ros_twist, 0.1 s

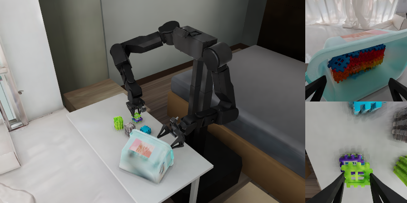R 361 -76 61, 0 2 -100, 100 0 0, 43. L 414 296 139, 94 -1 -33, -2 -100 -2, 99. Camera 1037 1097 1081, -47 -68 -56, -83 56 0

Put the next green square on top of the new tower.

right_twist: {linear: {x: -0.024, y: 0.002, z: -0.054}, angular: {x: -0.02, y: 0.02, z: 0.00}}
right_gripper: {position: 0.038}
left_twist: {linear: {x: 0.000, y: 0.000, z: 0.000}, angular: {x: 0.00, y: 0.00, z: 0.00}}
left_gripper: {position: 0.099}
